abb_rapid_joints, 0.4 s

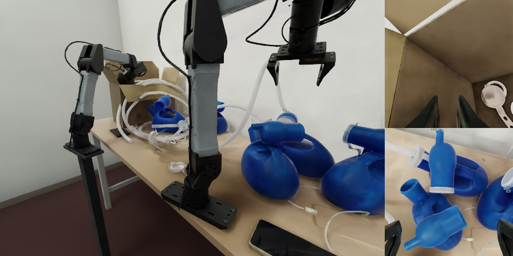R joints -40 88 109 -89 -18 -40, 267 -469 312, 48 1 -88, 5 -100 2, 98. L joints 12 111 105 -66 -57 -33, 375 536 246, -1 86 -52, 81 -29 -50, 21. Camera -312 -514 333, 78 54 -30, 57 -82 0
T_ROB_R: MoveAbsJ [-40.3,88.3,109.3,-89.0,-18.3,-39.7], vmax, fine, tool0;
T_ROB_R: g_MoveTo 98.2;
T_ROB_L: MoveAbsJ [12.3,110.5,105.1,-66.2,-57.1,-32.7], vmax, fine, tool0;
T_ROB_L: g_MoveTo 20.8;

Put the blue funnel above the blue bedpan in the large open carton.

T_ROB_R: MoveAbsJ [-32.8,74.0,106.1,-92.9,-25.7,-45.6], vmax, fine, tool0;
T_ROB_L: MoveAbsJ [4.6,99.7,103.2,-63.0,-52.2,-30.9], vmax, fine, tool0;
T_ROB_L: g_MoveTo 21.2;
